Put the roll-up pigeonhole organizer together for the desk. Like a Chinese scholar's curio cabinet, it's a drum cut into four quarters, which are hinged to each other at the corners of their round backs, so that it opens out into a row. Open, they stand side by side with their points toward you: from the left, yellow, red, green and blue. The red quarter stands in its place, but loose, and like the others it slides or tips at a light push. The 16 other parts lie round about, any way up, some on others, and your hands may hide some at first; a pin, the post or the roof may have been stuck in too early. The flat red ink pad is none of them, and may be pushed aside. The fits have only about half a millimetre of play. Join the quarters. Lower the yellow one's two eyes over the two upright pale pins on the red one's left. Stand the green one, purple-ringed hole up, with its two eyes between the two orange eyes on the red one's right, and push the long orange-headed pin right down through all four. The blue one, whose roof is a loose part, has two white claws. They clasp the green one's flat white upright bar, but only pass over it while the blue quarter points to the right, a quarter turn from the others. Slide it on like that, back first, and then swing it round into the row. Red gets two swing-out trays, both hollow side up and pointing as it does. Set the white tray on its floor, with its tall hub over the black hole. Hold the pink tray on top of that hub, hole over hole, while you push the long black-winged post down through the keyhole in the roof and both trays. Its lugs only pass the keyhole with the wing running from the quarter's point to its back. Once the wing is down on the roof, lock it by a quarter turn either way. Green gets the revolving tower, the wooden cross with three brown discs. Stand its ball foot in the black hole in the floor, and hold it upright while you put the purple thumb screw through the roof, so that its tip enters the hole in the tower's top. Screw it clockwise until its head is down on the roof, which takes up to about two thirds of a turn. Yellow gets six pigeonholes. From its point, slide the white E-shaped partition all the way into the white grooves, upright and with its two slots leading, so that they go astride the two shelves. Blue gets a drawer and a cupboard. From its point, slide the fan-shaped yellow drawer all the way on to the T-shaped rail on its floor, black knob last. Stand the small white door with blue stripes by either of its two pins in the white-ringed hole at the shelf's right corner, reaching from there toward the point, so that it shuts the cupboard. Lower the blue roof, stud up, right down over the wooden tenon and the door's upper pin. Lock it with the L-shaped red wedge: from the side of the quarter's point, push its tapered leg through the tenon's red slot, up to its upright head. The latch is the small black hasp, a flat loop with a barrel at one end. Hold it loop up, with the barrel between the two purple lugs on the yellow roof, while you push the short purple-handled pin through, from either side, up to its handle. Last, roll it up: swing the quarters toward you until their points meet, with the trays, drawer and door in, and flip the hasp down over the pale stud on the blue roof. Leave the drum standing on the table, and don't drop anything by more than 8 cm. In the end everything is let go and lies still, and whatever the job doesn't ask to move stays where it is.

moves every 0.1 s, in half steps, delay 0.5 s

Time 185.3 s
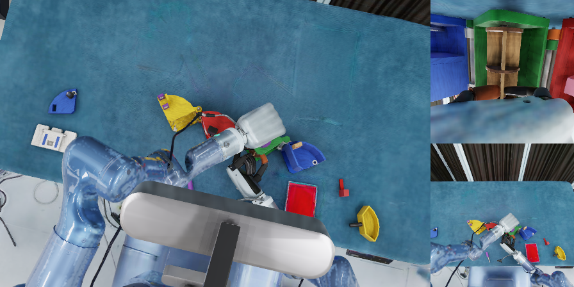C579 R525753296549501587413504549003e562708214 L526738299510598485588499548030e459640267

hold
L500502502495500497490
L498502502491500496490
L498502502488500494490
